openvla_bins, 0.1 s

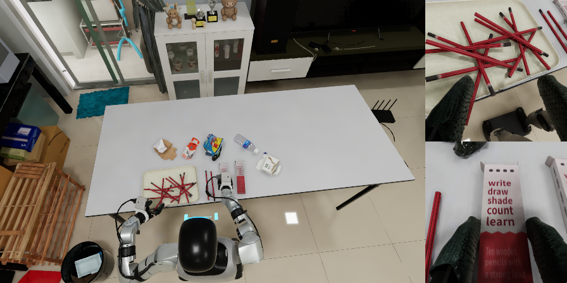R 67 204 1257, -2 -42 91, 100 -3 1, 42. L -272 303 1089, 38 -29 88, 92 9 -37, 60. Camera 1185, 0 -54 -84

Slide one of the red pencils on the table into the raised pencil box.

128 123 118 132 129 126 0 137 127 131 133 130 153 117
